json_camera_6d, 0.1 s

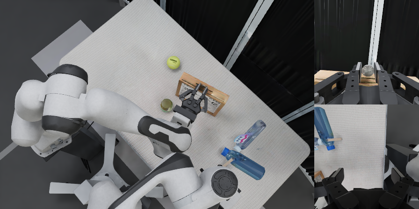R 169 273 1051, 1 24 97, -73 66 -16, 85. L 186 -64 1246, 51 -83 22, 86 47 -22, 23. Camera 1430, 0 -26 -97
{"right": {"position": [0.169, 0.273, 1.051], "rotation": [0.682, 0.709, -0.181, -0.731, 0.663, -0.160], "gripper": 0.085}, "left": {"position": [0.186, -0.064, 1.246], "rotation": [-0.080, -0.306, -0.949, 0.856, 0.466, -0.223], "gripper": 0.023}}

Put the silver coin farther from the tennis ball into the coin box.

{"right": {"position": [0.169, 0.273, 1.051], "rotation": [0.682, 0.709, -0.180, -0.731, 0.663, -0.160], "gripper": 0.085}, "left": {"position": [0.190, -0.063, 1.251], "rotation": [-0.081, -0.306, -0.949, 0.858, 0.464, -0.223], "gripper": 0.000}}
